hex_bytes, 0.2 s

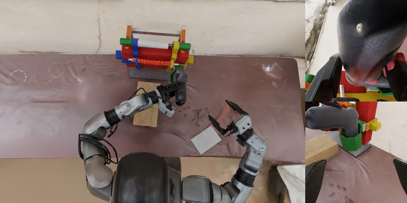R 264 652 85, -61 22 76, 77 -4 63, 81. L 122 661 174, 91 16 39, -8 98 -20, 49. Camera 860, 2 98 17, 100 -2 0

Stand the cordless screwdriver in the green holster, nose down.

80080080080080080000281D8278087F2822801000
